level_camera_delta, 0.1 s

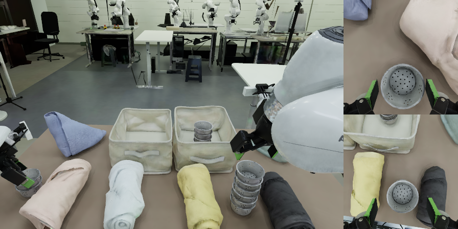R 219 356 441, -6 91 42, 99 0 14, 87. L -448 503 498, 30 91 29, 69 0 -73, 83. Camera 562, 1 48 88, 100 -2 0

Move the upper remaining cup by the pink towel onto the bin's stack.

R500500500 L501501501500500499460
